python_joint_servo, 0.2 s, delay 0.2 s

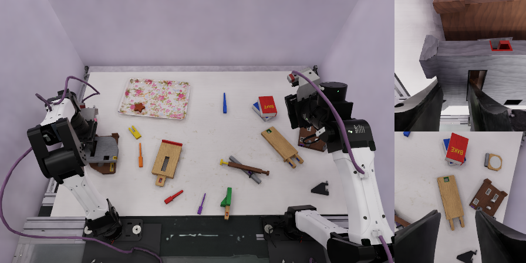R joints 5 60 78 -53 -2 -18, 280 -285 312, 81 9 -57, 28 -93 25, 42. L joints 22 108 78 -58 1 22, 291 439 53, 4 0 -100, 1 -100 0, 32. Camera -189 24 952, 53 -1 -85, 0 -100 0
right.servo_j([0.089, 1.055, 1.365, -0.932, -0.029, -0.316])
right.gripper.move(0.042)
left.servo_j([0.393, 1.881, 1.362, -1.018, 0.015, 0.385])
left.gripper.move(0.032)

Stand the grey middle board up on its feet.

right.servo_j([0.238, 1.104, 1.296, -0.782, 0.058, -0.512])
left.servo_j([0.322, 1.884, 1.562, -1.174, 0.045, 0.481])
left.gripper.move(0.000)
